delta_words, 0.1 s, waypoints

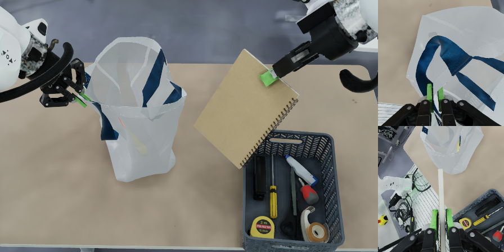R 152 618 533, -66 75 0, 54 48 69, 10. L -254 817 633, 43 90 9, 65 -38 66, 7. Camera 1045, 0 83 56, 100 0 0

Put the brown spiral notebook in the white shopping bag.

R left 82 up 67 away 56 tipaway 9 cw 19 tipright 1 close 10 L right 0 tipaway 0 close 7
